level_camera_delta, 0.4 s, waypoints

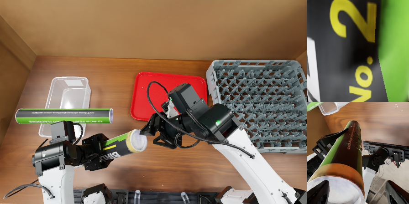R -4 553 127, -71 69 -11, 68 65 -32, 60. L -157 670 102, 49 84 23, -23 -13 96, 68. Camera 891, 1 91 41, 100 -1 0

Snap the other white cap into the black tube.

R509480517505500505499 L489511495496501509459
